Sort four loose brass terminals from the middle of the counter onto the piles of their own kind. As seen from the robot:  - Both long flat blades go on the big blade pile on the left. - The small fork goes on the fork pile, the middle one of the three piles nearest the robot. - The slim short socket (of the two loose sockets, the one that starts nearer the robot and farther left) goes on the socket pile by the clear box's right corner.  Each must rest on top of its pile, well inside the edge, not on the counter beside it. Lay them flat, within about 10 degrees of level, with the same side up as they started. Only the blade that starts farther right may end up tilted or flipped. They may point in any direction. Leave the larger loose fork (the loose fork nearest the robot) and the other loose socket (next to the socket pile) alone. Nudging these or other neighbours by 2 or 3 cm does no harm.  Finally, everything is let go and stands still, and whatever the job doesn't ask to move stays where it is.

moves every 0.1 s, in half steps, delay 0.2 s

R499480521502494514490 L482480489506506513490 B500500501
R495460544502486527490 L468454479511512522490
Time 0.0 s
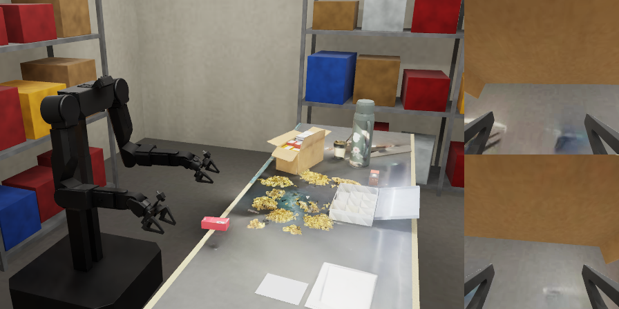C521 R437725642579551466468487406099e323705674 L479726774585551484473515405099e368705815

R507424553501482521485 L467418471512516517487
R511412547500482519492 L468414473512516517493
R507420548501482521486 L471414469512516517487
R505426549499482523491 L477408468511516515491
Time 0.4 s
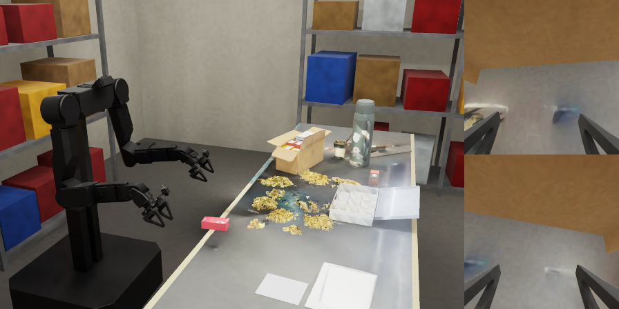C521 R435721651568568474479485403083e326705672 L470723771570569484463516408084e369704816

R503428549502482525486 L477408468509516514487
R505428549501482523491 L474416471511514515492
R505430549501484523486 L472420471512514517488
R505434555504482524491 L472418467510516518492
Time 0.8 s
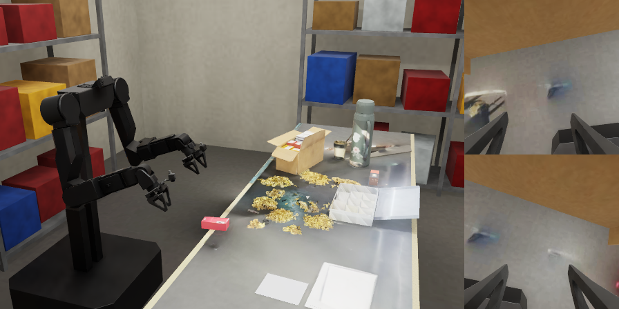C521 R434708662552584484496484401062e337698663 L460711766550585485450515415064e381698820

R501434542495480525486 L478420490525520513487
R483440525486478536491e623228283 L468426493527522519492e719228591
R478446543490476541486e630244369 L450432483525522525487e674250525
R477444545491478543491e621270433 L450430487528522527492e634278490
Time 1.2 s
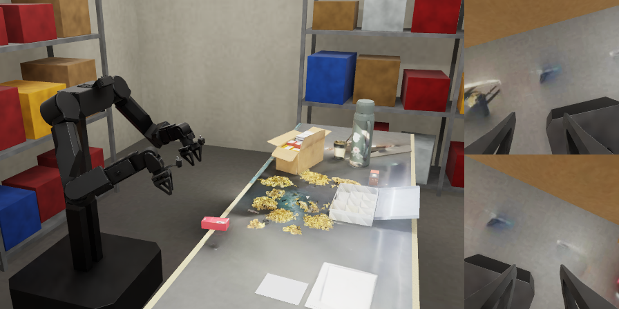C521 R436696673540592496508492401044e353673639 L454699758533593484440507420047e409671834

R485438538491480537485 L461424491524520522487
R497438535494480527491 L469428483518518515492
R493454549502482531486 L457444476514516523487e545380456
R500452551499482530491e569380537 L460440473513518521492
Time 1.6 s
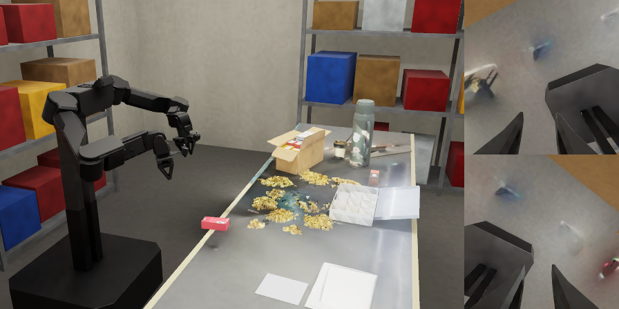C521 R432684683513599500524497403025e373636628 L443687755509599495430503428030e431636832

R512464530498490513495 L488450475506514504500
R518488503 L498482488e508470485
R505512496
R501512496
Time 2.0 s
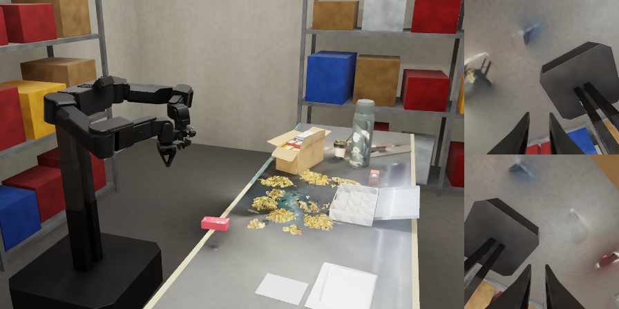C521 R431677690501600501533501406016e381620631 L438680751499600500425499434021e436623827

R501508497 L505490496
R503508497 L505490496
R503508497 L503494497
R503508497 L504496499
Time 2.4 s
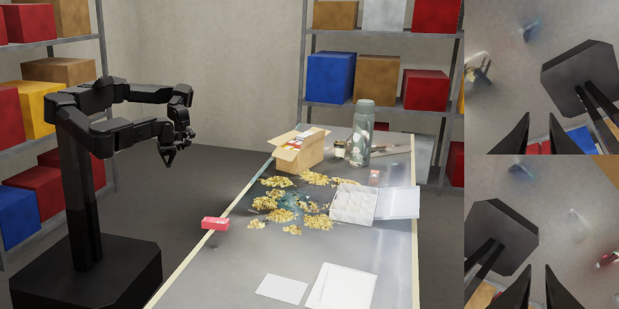C521 R431677690501600501533501406016e381620631 L438680751498600501425499434021e436622826

R503508497 L501496497
R503508497 L501494497
R501508497 L501496497
R500504500 L501496497
L502494499
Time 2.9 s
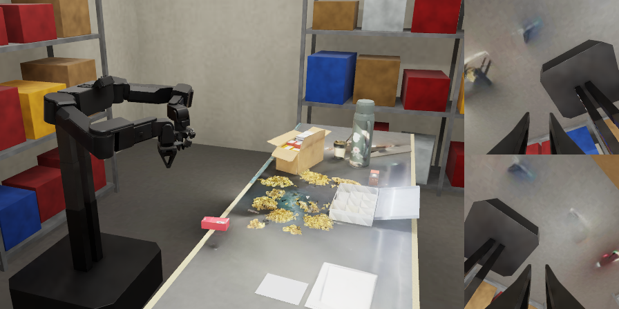C521 R431678690500600501532501405016e381621631 L438680751498600501425499434021e436622826

L501496497
L504496499 B505500500
L501496497 B510500500
L501494497 B515500500
L501496497 B519499499
L501496497 B520499499
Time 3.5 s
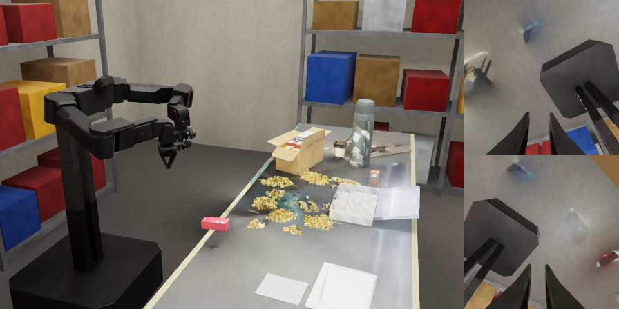C521 R432678689500600501532501405016e382621631 L439680751498600501425499434021e437622826

L501496497 B520499499
L501496497 B520499499
L501496497 B520499499
L501496497 B520499499
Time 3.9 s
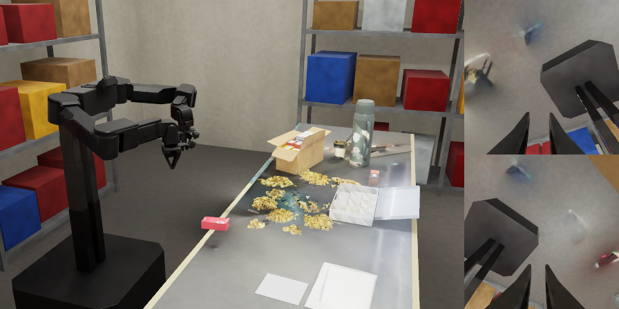C521 R437678687500600501532501405016e386621629 L444680749498600501425499434021e442622824

L501496497 B521498499
L501496497 B521498498
B521498498
B521498499
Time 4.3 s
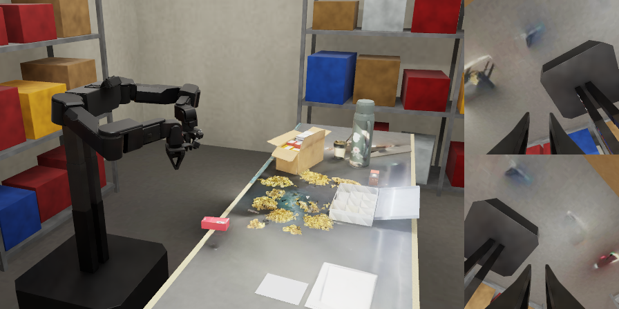C521 R441678686500600501532501405016e391621628 L449680748499600501424500434021e447622823

B520498499
B520497499
B520497499
B520497499
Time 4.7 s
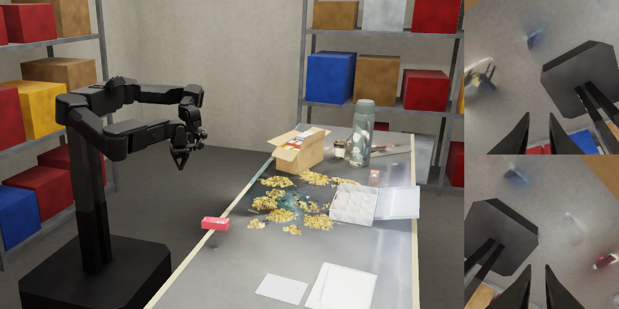C521 R446678684500600501532501405016e395621626 L453680746499600501424500435021e452622821

B521497499
B521497498
B521497498
B521497499
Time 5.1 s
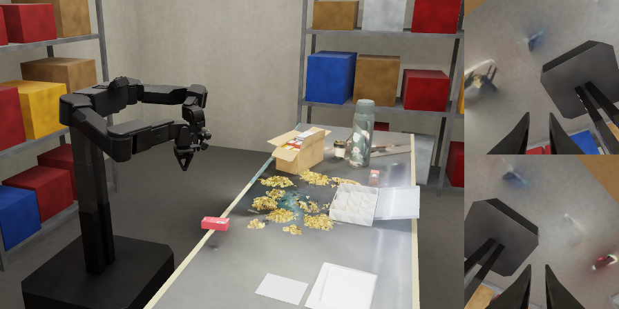C521 R450678682500600501532501405016e399621624 L458680744499600500424500435021e456621819

B520497499
B520497499
B520497499
B520497499
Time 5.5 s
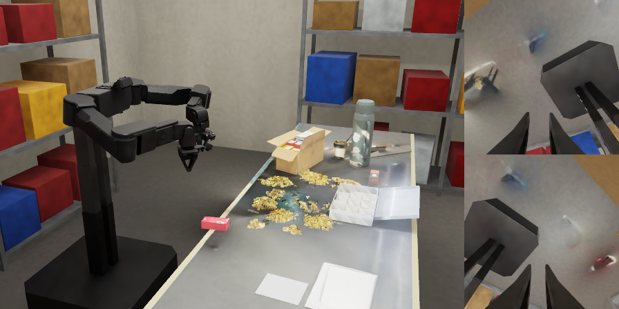C521 R455678680500600501531501405016e404621622 L462680742499600500424500435021e461621816

B521497499
B521497498
B521497498
B521497499
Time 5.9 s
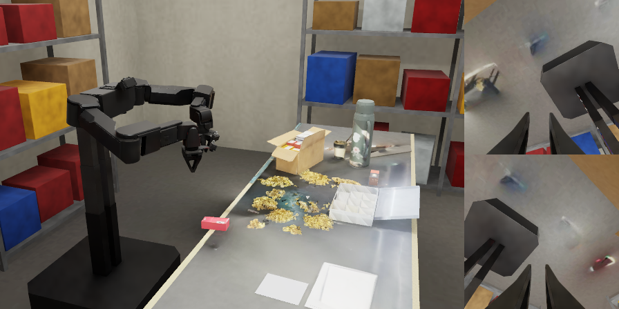C521 R459678678500600501531501405016e408621620 L467680740499600500424500435021e466621815

B520497499
B520497499
B520496499
B520496499
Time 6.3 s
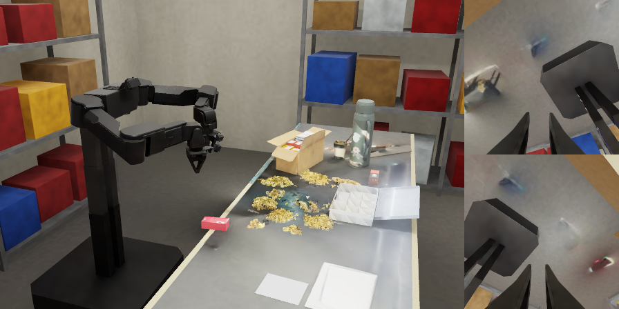C521 R464678676500600501531501405016e412621618 L472680738499600500424500435021e471621812

B521496499
B521497498
B521497498
B521497499
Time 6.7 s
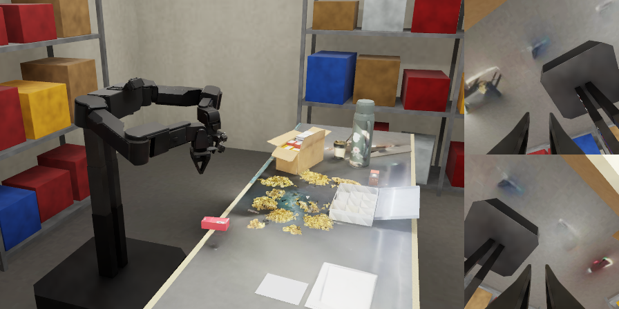C521 R468678674500600501531501405016e417621616 L476680735499600500423500436021e475621810

B520497499
B520497499
B520497499
B520497499
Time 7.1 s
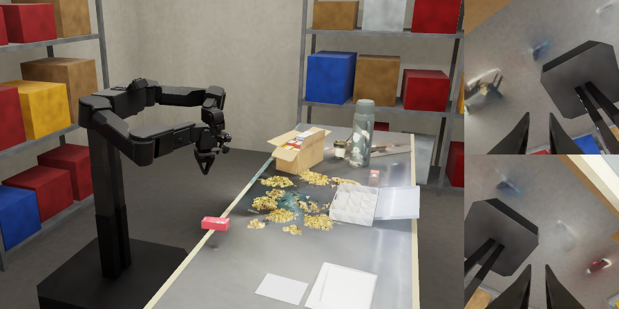C521 R472678672500600501530501405016e421621614 L481680733499600500423500436021e480621808

B521497498
B521497498
B521497499
B521497499
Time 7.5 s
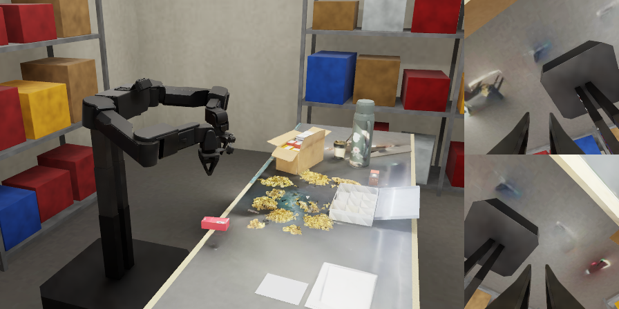C521 R477678670500600501530501405016e425621612 L485680731499600500423500436021e485621806

B520497499
B520497499
B520497499
B520497499
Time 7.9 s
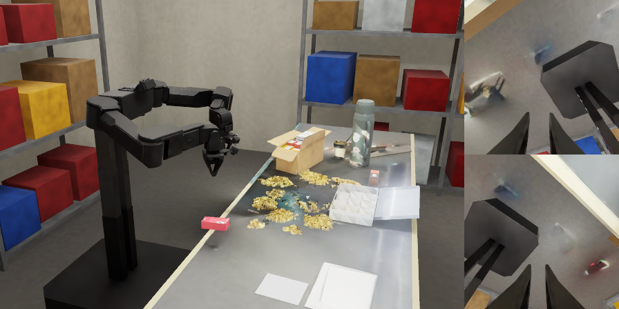C521 R481678668500600501530501405016e430621611 L490680729499600500423500436021e489621804

B521497499
B521497498
B521497498
B521497499
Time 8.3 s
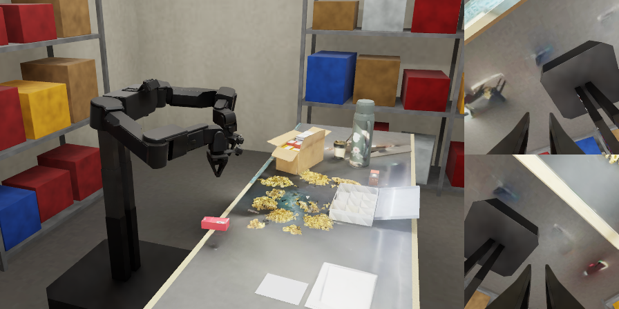C521 R486678666500600501530501405016e434621609 L494680727499600500423500436021e494621802

B520497499
B520497499
B520497499
B520496498
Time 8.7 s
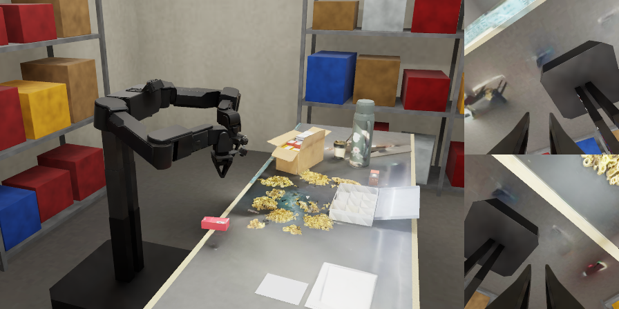C521 R490678664500600501530501404016e438621607 L499680725499600500423500437021e499621800

B521496498
B521497499
B521497499
B521497499
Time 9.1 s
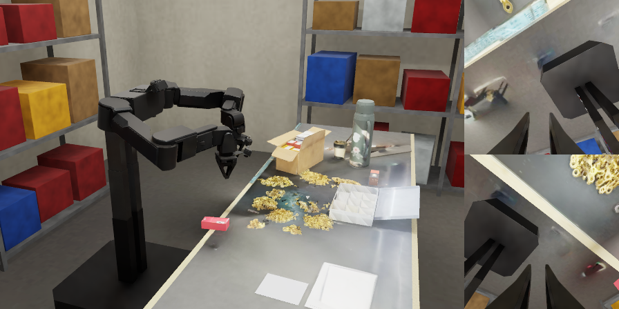C521 R494678661500600501529501404016e442621605 L503680723499600500423500437021e503621798

B520497499
B520497499
B520497498
B520497499
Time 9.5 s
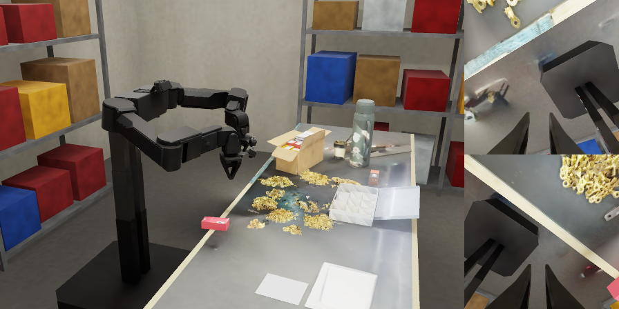C521 R498678660500600501529501404016e446621603 L507680721499600500422500437021e508621796

B521497499
B521497499
B521497498
B521497498
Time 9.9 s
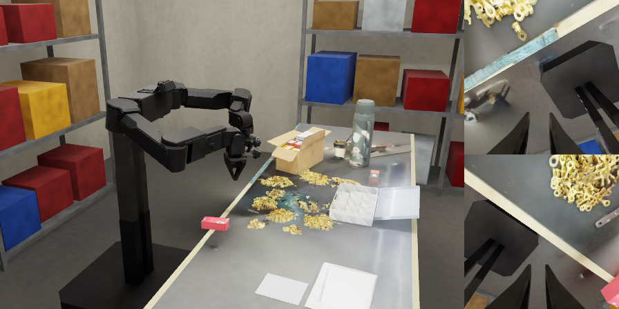C521 R502678658500600501529501404016e450621601 L512680719499600500422500437021e512621794

B520497499
B520497499
B520497499
B520497499
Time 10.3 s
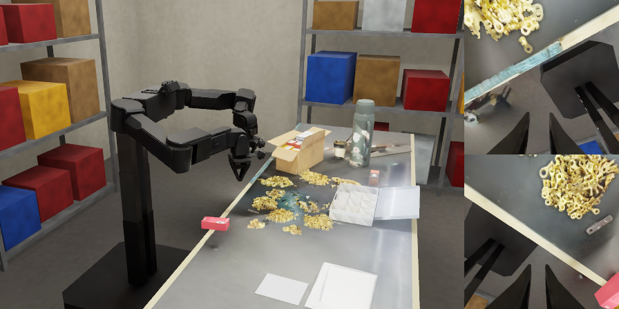C521 R507678655500600501529501404016e455621599 L516680717499600500422500437021e517621792

B521497499
B521497499
B521497499
B521496498
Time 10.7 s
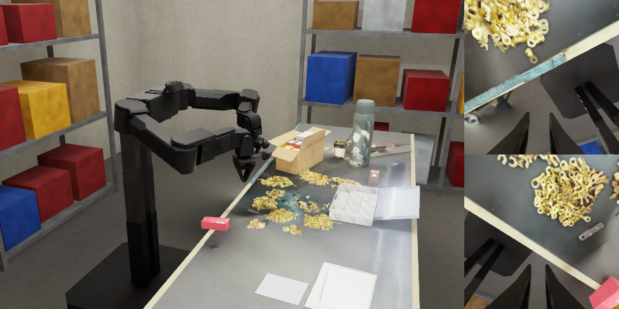C521 R511678653500600501529501404016e459621597 L521680715499600500422500437021e522621790

B520496499
B520496499
B520497498
B520497498
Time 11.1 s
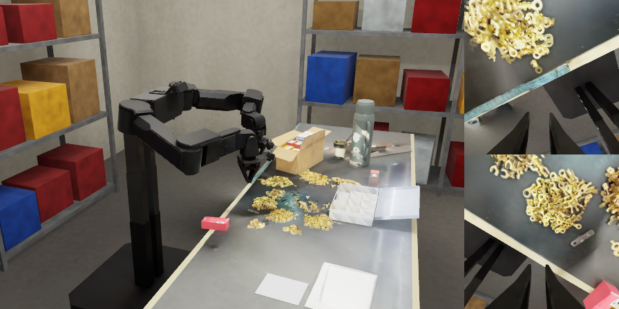C521 R516678651500600501528501404016e463621595 L525680712499600500422500438021e526621787

B521497499
B521497499
B521497499
B521497499
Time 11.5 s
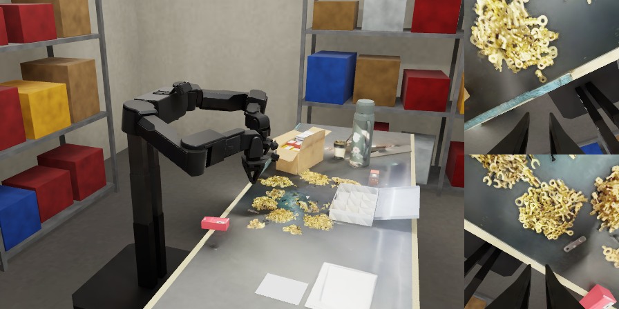C521 R520678649500600501528501404016e467621593 L530680710499600500422500438021e531621785

B521497499
B520497499
B520497498
B520497498
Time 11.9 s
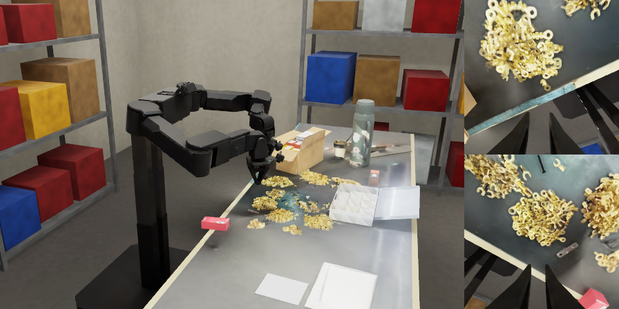C521 R524678647500600501528501404016e472621591 L534680708499600500422500438021e536621783

B520497499
B521497499
B521497499
B521497499
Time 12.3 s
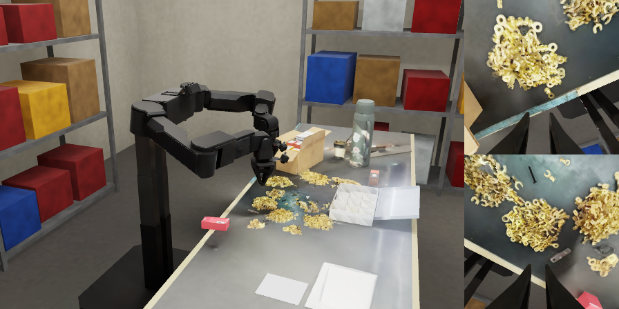C521 R529678645500600501528501404016e476621589 L539680706499600500421500438021e540621781

B521497499
B521497499
B520497499
B520497498
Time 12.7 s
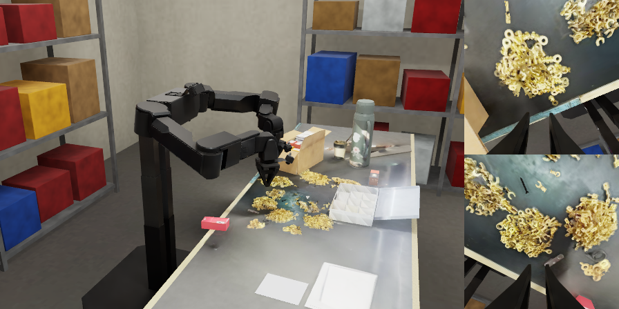C521 R534678642500600501528501404016e481621586 L544680703499600500421500438021e545621778

B520497498
B520497499
B521497499
B521497499
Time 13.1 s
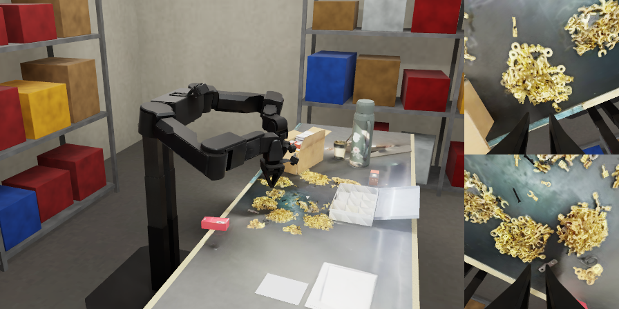C521 R537678640500600501527501404016e484621584 L548680701499600500421500438021e550621776

B521497499
B521497498
B521497498
B520497499
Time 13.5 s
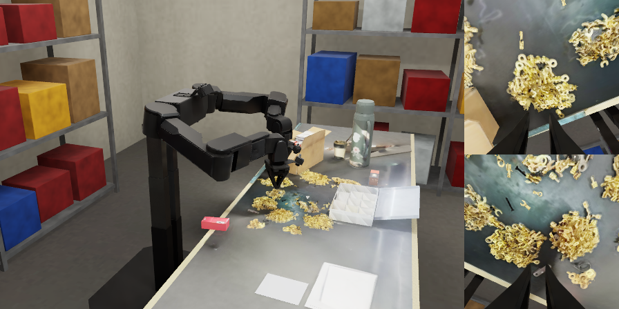C521 R542678638500600501527501404016e489621582 L553680699499600500421500439021e555621774

B520497499
B520497499
B520497499
B521497499
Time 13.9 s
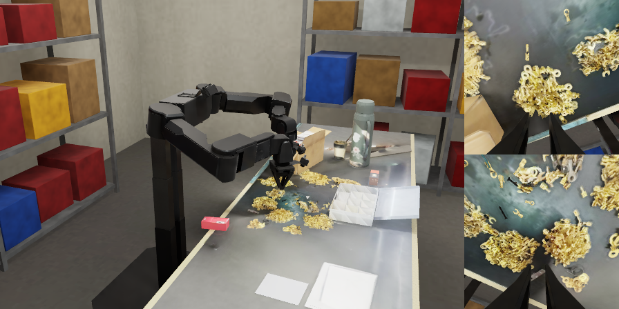C521 R547678636500600501527501404016e493621580 L557680697499600500421500439021e559621772

B516497499
B511497499
B506497499
hold
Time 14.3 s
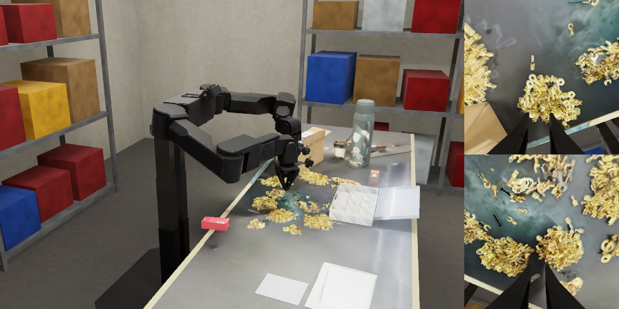C521 R550678634500600501527501404016e496621578 L561680695499600500421500439021e563621770

hold
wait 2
L510500494
L523500487
L534520482
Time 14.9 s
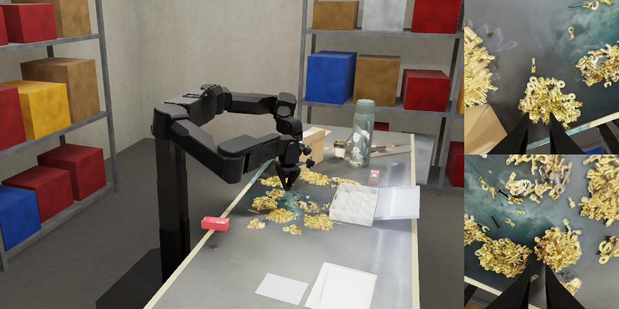C521 R551678633500600501527501404016e497621578 L561680694499600500420500439021e564621769

L543540479e509486473
L528558489503494501500e507488474
L520552501506496500500
L511542500
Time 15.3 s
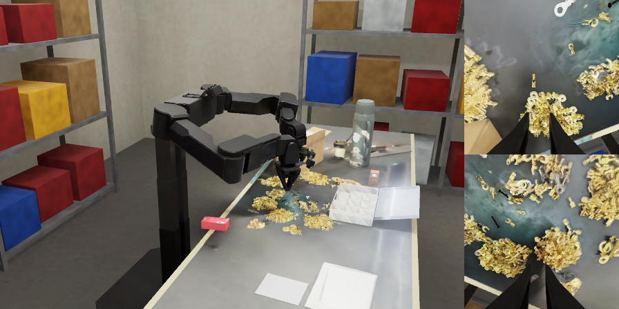C521 R551678633500600501527501404016e497621578 L566686691499600500420500440021e565621766

L505532502
L498538505e503492486
L497540503e504488483
L505526507
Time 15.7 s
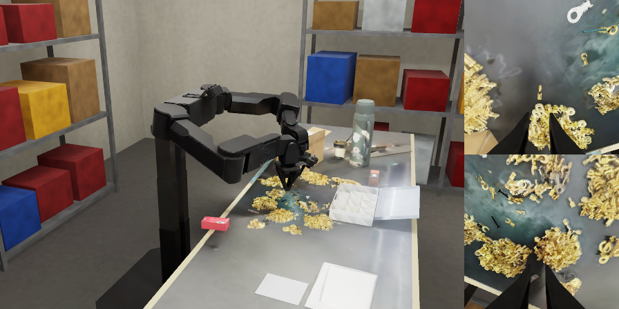C521 R551678633500600501527501404016e497621578 L567691690499600498421498439021e565621764

L512512497
L507514497
L504518500
L503522501e502496489
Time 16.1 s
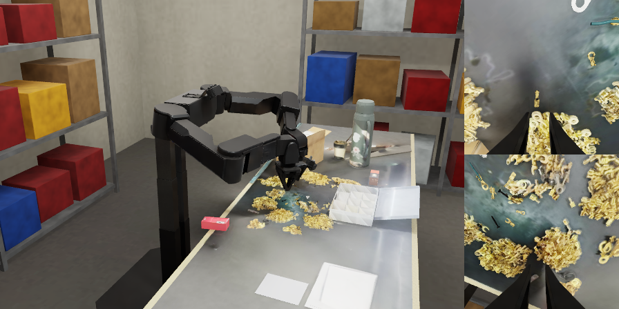C521 R551678633500600501527501404016e497621578 L567695691499600500420499440021e566620762

L501524502e504496488
L501516504
L508502499
L508502499
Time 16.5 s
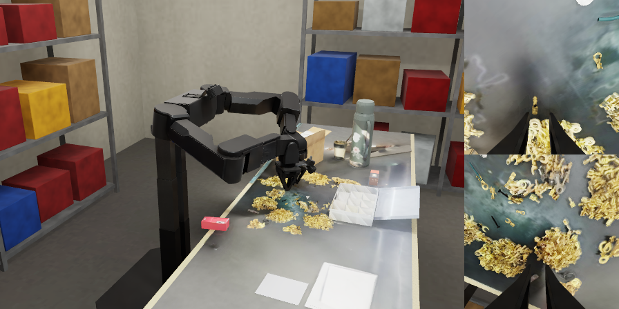C521 R551678633500600501527501404016e497621578 L567698691499600500420499440021e566620761

L508500499
L506500500
hold
hold
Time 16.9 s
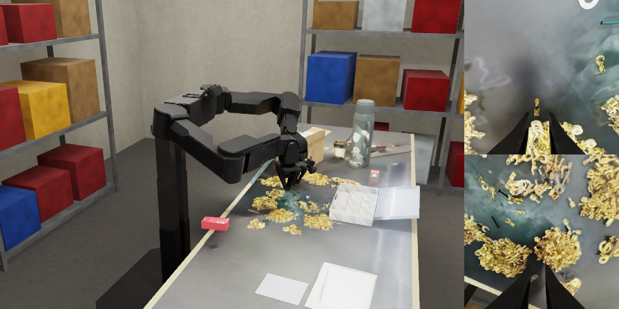C521 R551678633500600501527501404016e497621578 L567698691499600500420499439021e566620760

hold
L508506499
L510510498
L507514497
L500520500
L496518501
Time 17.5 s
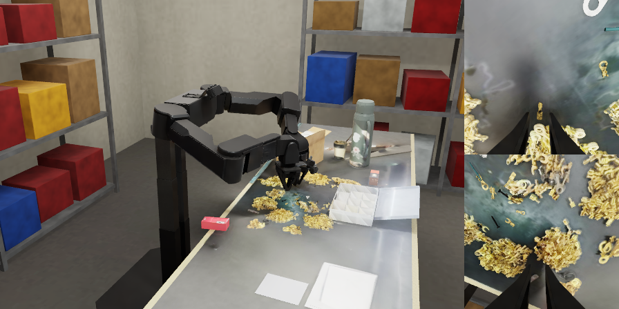C521 R551678633500600501527501404016e497621578 L569699690499600500421500439021e566620760

L495518504
L494524507
L492528512
L489526511501498504495
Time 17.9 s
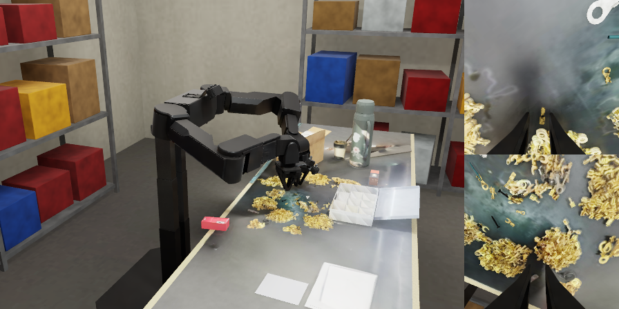C521 R551678633500600501527501404016e497621578 L570699690501600500421500439021e566620760

L491520510501498504495
L493516509501498502495
L493516509501498504495
L490516508501500504495
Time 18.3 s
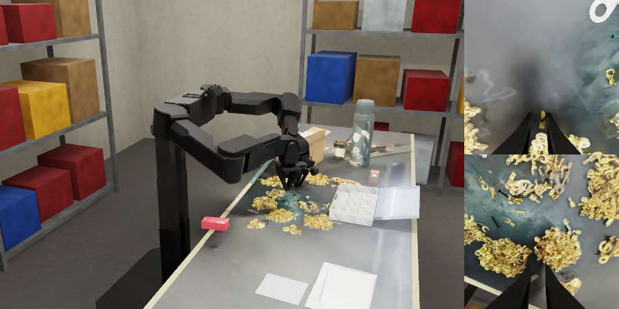C521 R551678633500600501527501404016e497621578 L570700690501600499420500439016e566621760

L490516508501498504495
L491516510501498504495
L490516508501500504495
L490516508501500504495
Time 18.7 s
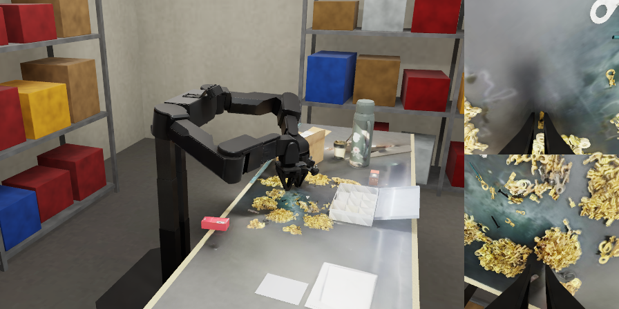C521 R551678633500600501527501404016e497621578 L570700690501600499421501439006e566621760

L490516508
L490516508
L490516508
L490516508501500504509
L490516508
L490516506
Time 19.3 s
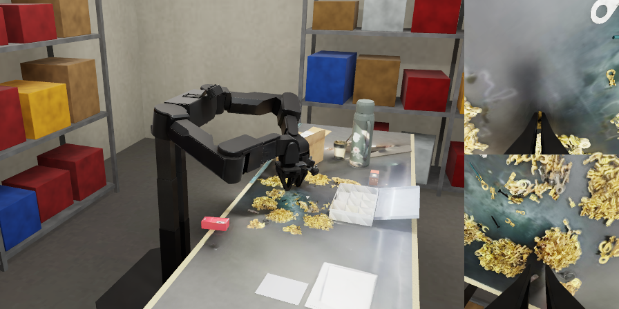C521 R551678633500600501527501404016e497621578 L570700690501600499421500439004e566621760

L490516506
L490516506
L490516506
L490516508
L490516506
L490516506
L490516506
L490516506
L490516506
L490516506
L490500506
L490486506
R506500510e516470513 L497458510
R511500523e526462522 L507432512
